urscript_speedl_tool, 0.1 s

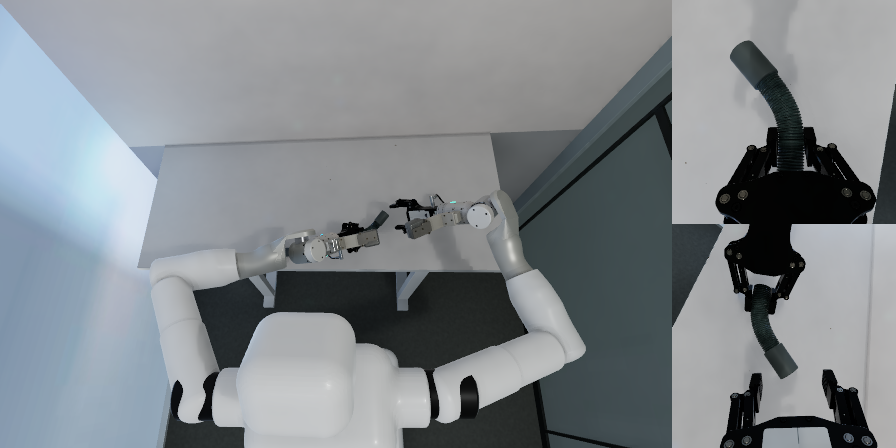R 163 1016 446, -73 64 24, -27 -59 76, 58. L 63 1089 421, 58 69 44, 19 41 -89, 24. Camera 1194, -1 92 39, 100 1 0

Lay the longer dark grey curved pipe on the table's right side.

speedl(in_tool([0.013, 0.005, 0.025, 0.00, 0.00, 0.00]), a=5) # right
rq_move(52) # right
speedl(in_tool([-0.019, -0.048, -0.047, -0.16, 0.14, 0.60]), a=5) # left
rq_move(220) # left
